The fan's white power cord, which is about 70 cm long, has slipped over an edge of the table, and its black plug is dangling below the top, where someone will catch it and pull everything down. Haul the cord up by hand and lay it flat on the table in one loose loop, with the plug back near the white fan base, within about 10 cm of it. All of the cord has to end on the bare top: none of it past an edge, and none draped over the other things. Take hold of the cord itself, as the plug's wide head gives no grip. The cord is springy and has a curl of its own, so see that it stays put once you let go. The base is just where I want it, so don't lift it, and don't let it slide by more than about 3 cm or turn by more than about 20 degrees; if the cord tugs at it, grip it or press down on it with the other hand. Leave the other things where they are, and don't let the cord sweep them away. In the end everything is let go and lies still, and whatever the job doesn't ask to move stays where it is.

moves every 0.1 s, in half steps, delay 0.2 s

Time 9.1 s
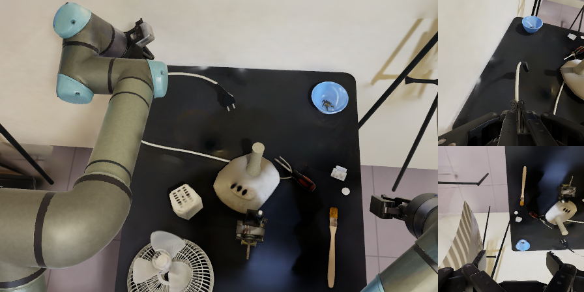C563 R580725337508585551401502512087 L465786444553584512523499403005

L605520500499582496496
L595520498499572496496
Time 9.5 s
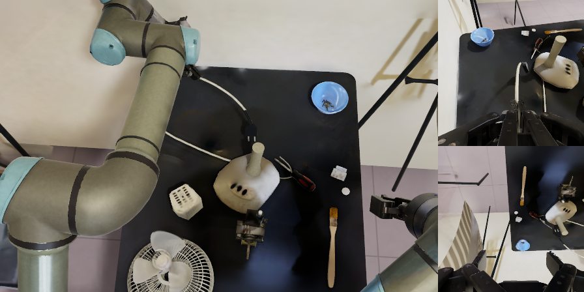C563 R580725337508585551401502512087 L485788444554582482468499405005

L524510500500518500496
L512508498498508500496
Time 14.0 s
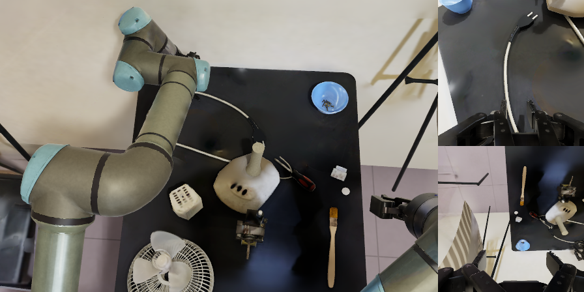C563 R580725337508585551401502512087 L483826457548587491449520416034

L473372467493492505513
L467366463491490507508
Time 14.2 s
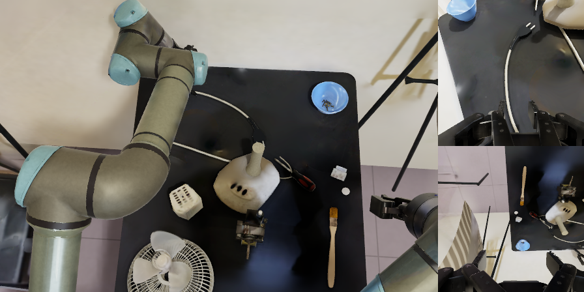C563 R580725337508585551401502512087 L482817456548587491450519415039

L468374459489488508516
L467384463489490506508
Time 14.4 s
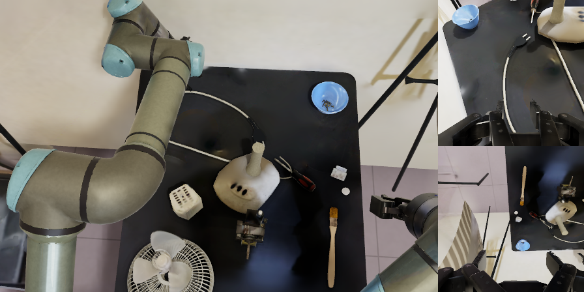C563 R580725337508585551401502512087 L479806453547588490452516414046

L476414470491492505507
L481434479493492503500
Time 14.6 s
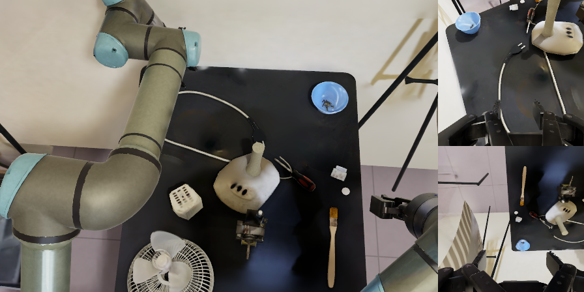C563 R580725337508585551401502512087 L476795449545589488454511412054

L491466491
L496480497
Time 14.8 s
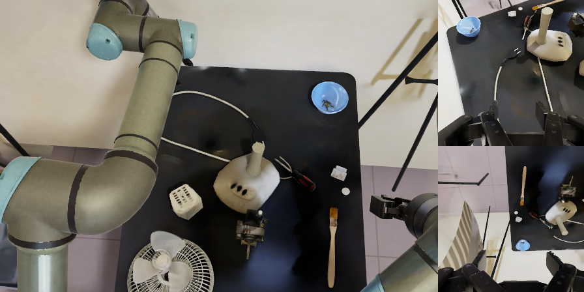C563 R580725337508585551401502512087 L474788446544589486456508410058

L500492500
L500494500
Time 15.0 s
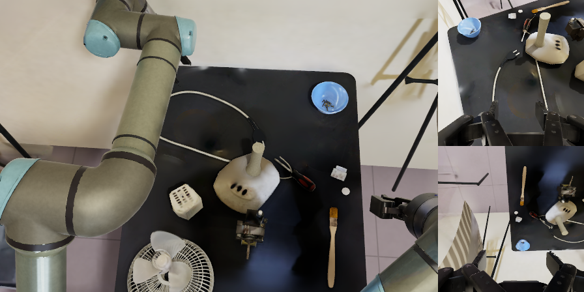C563 R580725337508585551401502512087 L474786445544589486458506410057

L500494500
L500494500
L500496500
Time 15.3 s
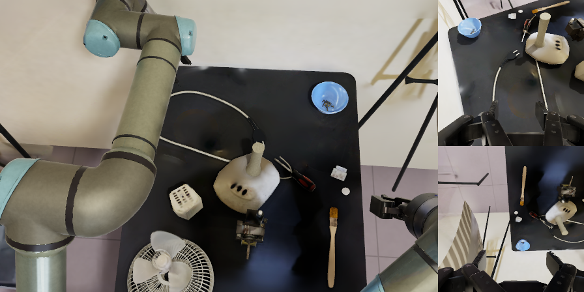C563 R580725337508585551401502512087 L474786445544589486458506410057

hold
hold
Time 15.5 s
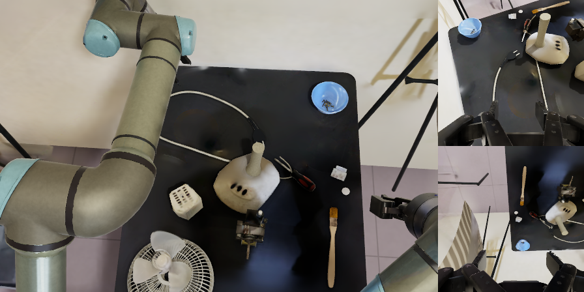C563 R580725337508585551401502512087 L474785445544589486458507410057

hold
hold
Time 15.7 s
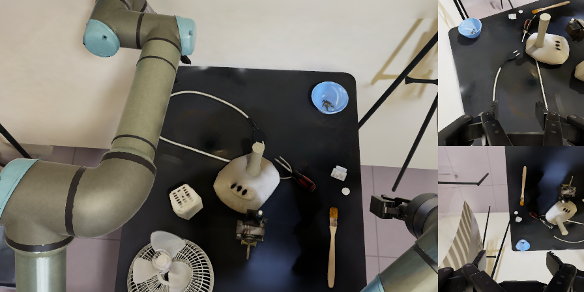C563 R580725337508585551401502512087 L474785445544589486458507410057

hold
hold
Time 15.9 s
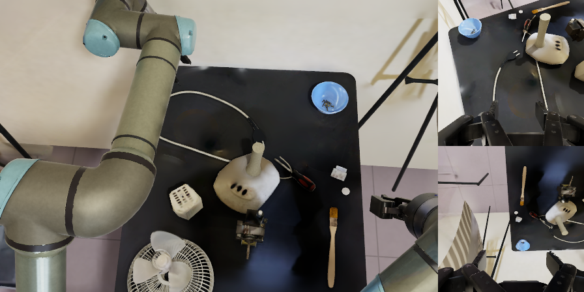C563 R580725337508585551401502512087 L474785445544589486458507410057

hold
hold
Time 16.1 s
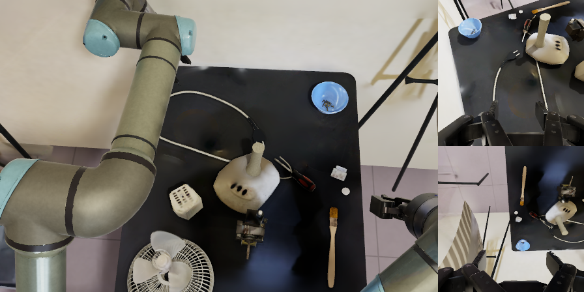C563 R580725337508585551401502512087 L474785445544589486458507410057

hold
hold
